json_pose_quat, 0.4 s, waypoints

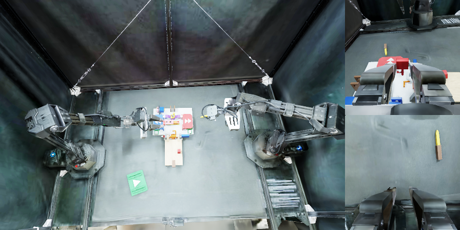R 100 -265 152, 0 0 -100, 100 -5 0, 21. L 121 55 142, 2 -97 -24, -100 0 -8, 19. Camera -269 8 1036, 44 -1 -90, -5 -100 -2
{"right": {"position": [0.100, -0.265, 0.152], "rotation": [0.000, 0.725, 0.689, 0.000], "gripper": 0.021}, "left": {"position": [0.121, 0.055, 0.142], "rotation": [0.412, 0.538, -0.575, 0.459], "gripper": 0.019}}

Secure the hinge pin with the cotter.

{"right": {"rotation": [0.001, 0.725, 0.689, 0.000]}, "left": {"position": [0.103, 0.066, 0.100], "rotation": [0.436, 0.554, -0.572, 0.420], "gripper": 0.000}}
